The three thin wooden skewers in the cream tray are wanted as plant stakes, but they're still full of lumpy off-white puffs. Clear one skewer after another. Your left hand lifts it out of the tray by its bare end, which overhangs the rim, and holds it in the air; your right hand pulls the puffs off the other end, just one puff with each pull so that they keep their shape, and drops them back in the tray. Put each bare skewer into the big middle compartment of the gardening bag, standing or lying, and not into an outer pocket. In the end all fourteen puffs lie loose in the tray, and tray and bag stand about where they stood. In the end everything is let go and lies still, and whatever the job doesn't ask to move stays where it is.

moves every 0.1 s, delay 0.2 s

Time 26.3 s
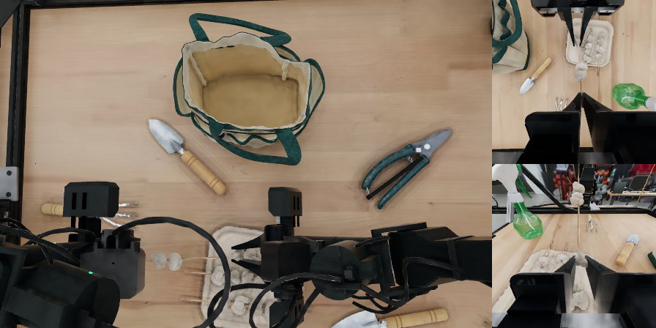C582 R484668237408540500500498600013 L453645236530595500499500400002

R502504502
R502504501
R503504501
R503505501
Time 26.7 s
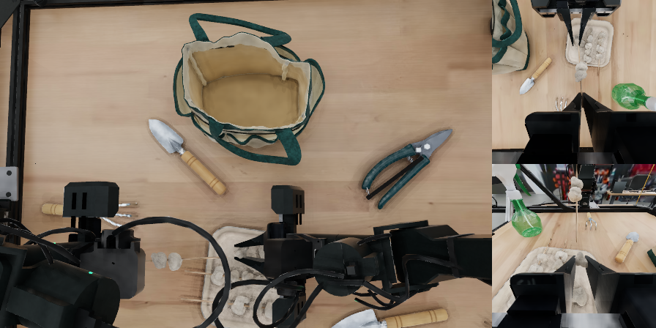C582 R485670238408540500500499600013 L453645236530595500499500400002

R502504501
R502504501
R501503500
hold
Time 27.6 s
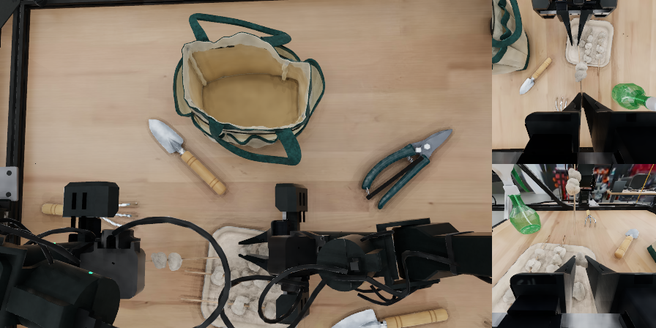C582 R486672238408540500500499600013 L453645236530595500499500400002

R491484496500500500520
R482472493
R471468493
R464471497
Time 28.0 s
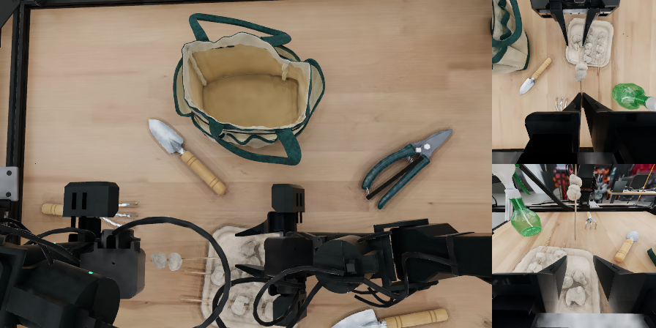C582 R482667237408540500499499600040 L453645236530595500499500400002

R460473500
R460473500
R474482500
R487491500
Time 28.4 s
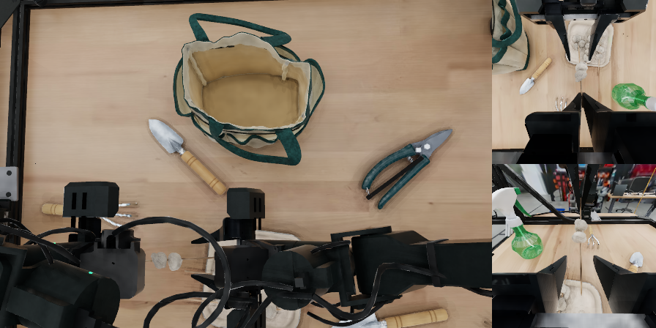C582 R469657236408540500500499600040 L453645236530595500499500400002

R496498500
hold
hold
hold
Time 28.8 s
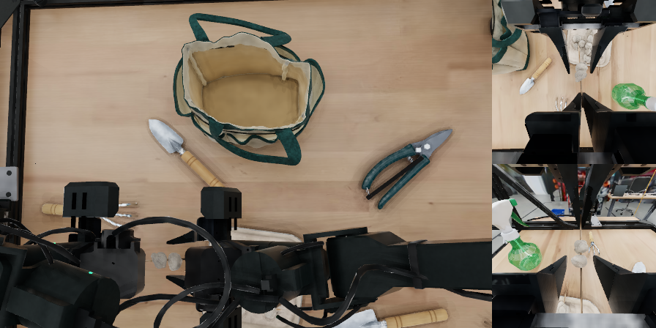C582 R463654236408540500500499600040 L453645236530595500499500400002

hold
R500501500499500500494
R501501500499500500494
R501502499499500500488
R500501499499500500488
R500500499500500500488
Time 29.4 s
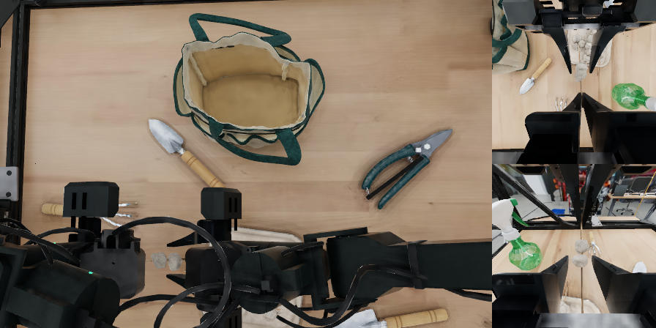C582 R464654236409540500500499600034 L453645236530595500499500400002

R500500500500500500488
R502501500500500500488
R503502499500500500489
R507505500500500500490
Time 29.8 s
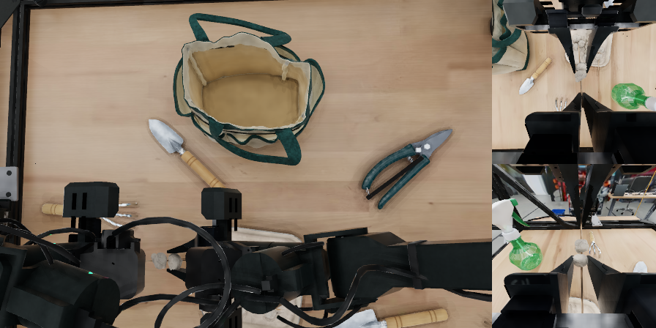C582 R464654236409540500500499600018 L453645236530595500499500400002

R510507500500500500494
R512510500500500499494
R512509500500500500494
R513510499500500500504
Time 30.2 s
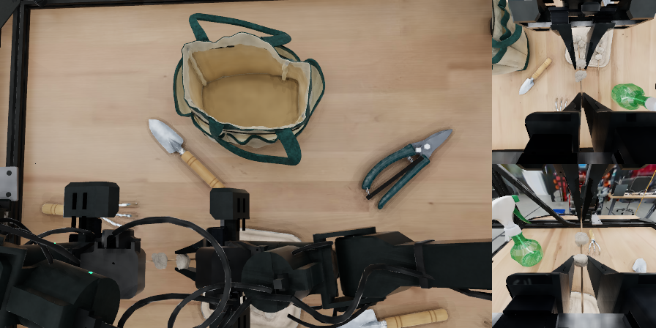C582 R467656236408540500499499600017 L453645236530595500499500400002

R513510499
R513510499
R510507500
R510507500
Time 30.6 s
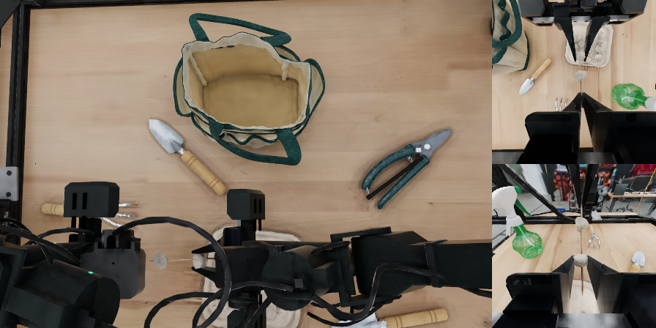C582 R472659236408540500499499600017 L453645236530595500499500400002

R511508500
R512508499
R512508499
R511508500
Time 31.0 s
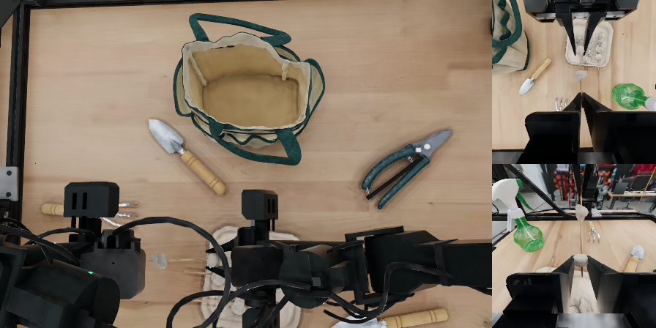C582 R476662236408540500499499600017 L453645236530595500499500400002

R509507500
R508505500
R508505499
R508505500
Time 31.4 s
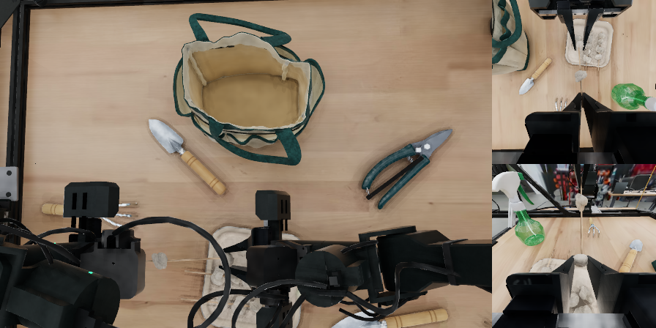C582 R480665235408540500499499600017 L453645236530595500499500400002

R506504500
R503502500
R500502499
R499504498
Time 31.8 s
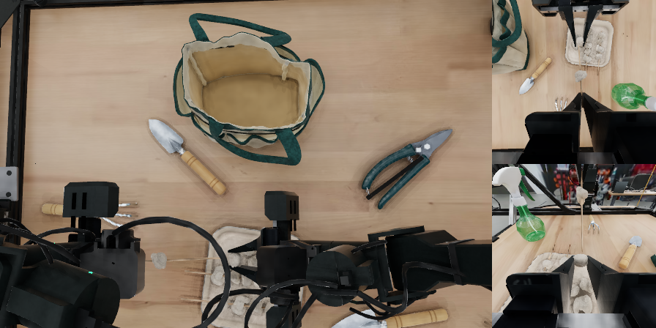C582 R483667235408540500499499600017 L453645236530595500499500400002

R499505497
R499504498
R499504498
R498504498
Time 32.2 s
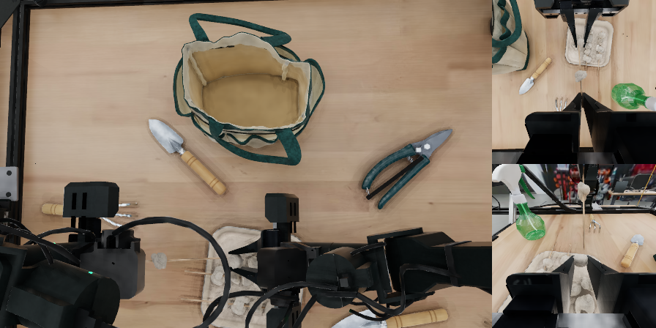C582 R482668235408540500499499600017 L453645236530595500499500400002

R499504498
R499504498
R499504498
R498504497
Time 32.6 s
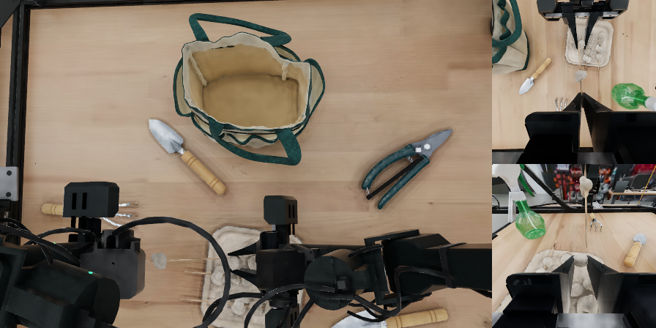C582 R482670234408540500499499600017 L453645236530595500499500400002

R498503498
R499504498
R499503499
hold
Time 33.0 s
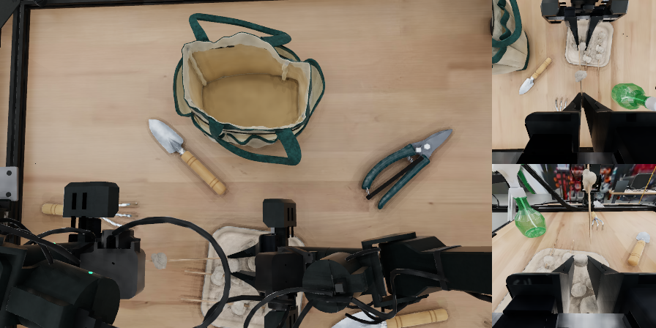C582 R482672233408540500499499600017 L453645236530595500499500400002

hold
hold
hold
R500498500500500500524
R500497500500500500524
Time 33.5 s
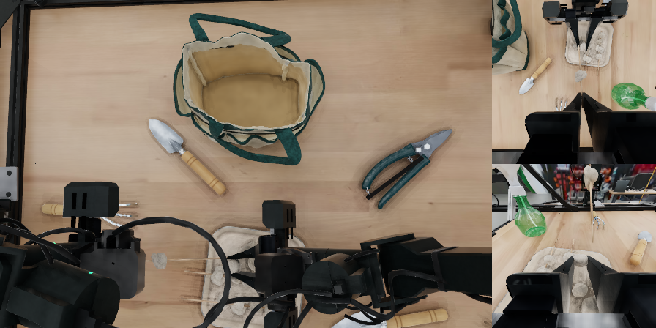C582 R481672233408540500499499600017 L453645236530595500499500400002

R500484504500500500517
R499472509
R486469507
R473475504
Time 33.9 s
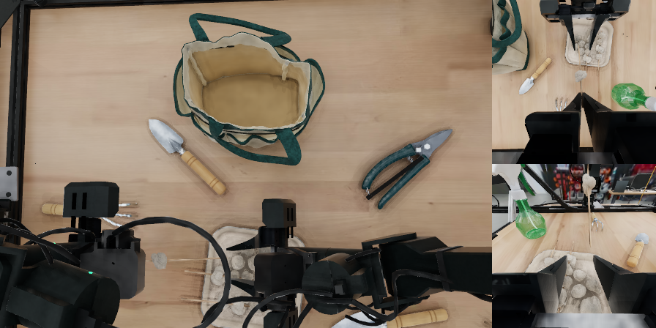C582 R481668234409540500500499600040 L453645236530595500499500400002

R467476501
R467478502
R467478503
R467478502
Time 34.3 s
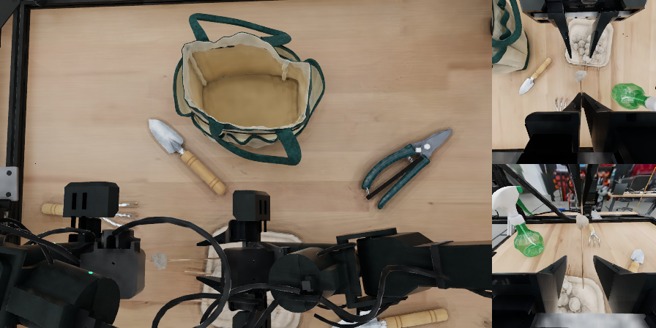C582 R471658235408540500500500600040 L453645236530595500499500400002

R478484500
R488491500
R496499500
hold
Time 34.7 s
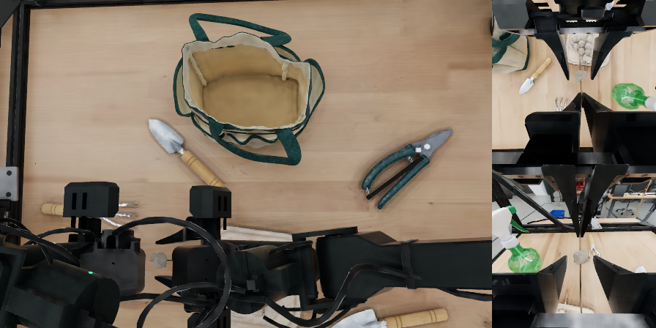C582 R460651236408540500500500600040 L453645236530595500499500400002

hold
hold
R500500500501500500494
R500500500501500500494
R500500501500500500488
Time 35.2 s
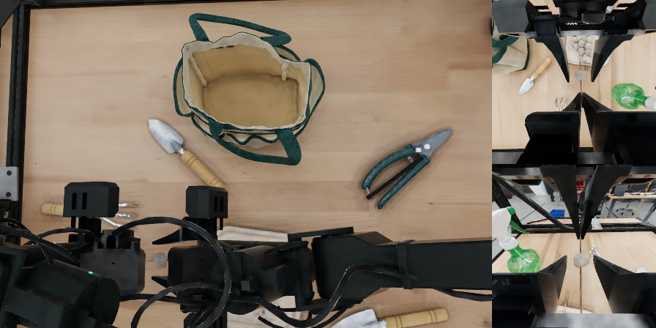C582 R459651236409540500500499600039 L453645236530595500499500400002

R500500499500500500488
R500500500500500500488
R500500501500501500488
R501501500500500500488
